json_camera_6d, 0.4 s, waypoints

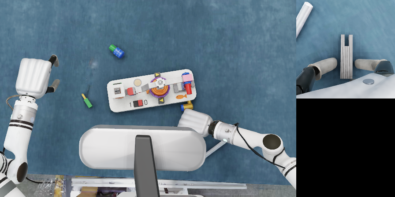R 129 134 1102, -25 56 79, -87 -49 7, 28, tips -2 93 126, -16 118 151, -14 79 81, -30 80 71, -46 83 61. L -273 -75 922, 42 -16 90, 6 -98 -20, 37, tips 0 88 128, 20 122 148, 18 80 82, 34 81 71, 54 79 71. Camera 1120, 0 -15 -99
{"right": {"position": [0.129, 0.134, 1.102], "rotation": [-0.427, 0.666, -0.612, -0.868, -0.492, 0.071], "gripper": 0.028, "thumb": [-0.002, 0.093, 0.126], "index": [-0.016, 0.118, 0.151], "middle": [-0.014, 0.079, 0.081], "ring": [-0.030, 0.080, 0.071], "little": [-0.046, 0.083, 0.061]}, "left": {"position": [-0.273, -0.075, 0.922], "rotation": [-0.908, -0.135, 0.397, 0.057, -0.978, -0.203], "gripper": 0.037, "thumb": [0.000, 0.088, 0.128], "index": [0.020, 0.122, 0.148], "middle": [0.018, 0.080, 0.082], "ring": [0.034, 0.081, 0.071], "little": [0.054, 0.079, 0.071]}}

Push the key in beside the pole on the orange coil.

{"right": {"position": [0.128, 0.134, 1.103], "rotation": [-0.426, 0.668, -0.611, -0.870, -0.487, 0.075], "gripper": 0.000, "thumb": [-0.001, 0.096, 0.121], "index": [-0.016, 0.112, 0.149], "middle": [-0.014, 0.079, 0.081], "ring": [-0.030, 0.080, 0.071], "little": [-0.046, 0.083, 0.061]}, "left": {"position": [-0.273, -0.075, 0.922], "rotation": [-0.911, -0.129, 0.391, 0.053, -0.979, -0.199], "gripper": 0.042, "thumb": [0.000, 0.089, 0.126], "index": [0.020, 0.121, 0.148], "middle": [0.018, 0.080, 0.082], "ring": [0.034, 0.081, 0.071], "little": [0.054, 0.079, 0.071]}}
